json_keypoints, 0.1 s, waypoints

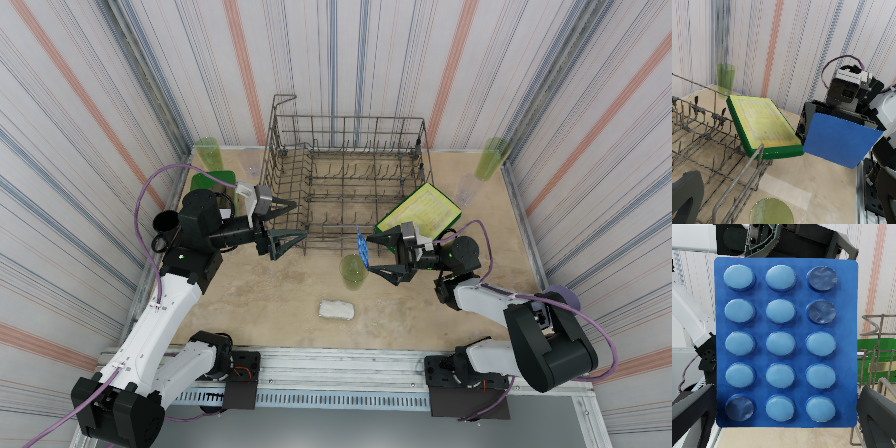R 198 -59 261, -1 99 11, 100 2 -2, 73. L 228 102 345, 31 -95 -10, -92 -32 24, 90. Camera -165 10 952, 54 1 -84, 2 -100 0
{"right": {"points": [199.4, -178.6, 247.2, 151.5, -60.2, 261.8, 244.0, -58.7, 260.1]}, "left": {"points": [191.2, 215.6, 357.4, 177.7, 84.2, 358.5, 278.6, 119.9, 332.3]}}

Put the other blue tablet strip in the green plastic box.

{"right": {"points": [197.7, -178.9, 248.0, 153.3, -59.8, 261.8, 240.9, -59.3, 260.0]}, "left": {"points": [184.9, 158.6, 334.9, 153.3, 30.8, 347.2, 261.9, 51.2, 336.1]}}
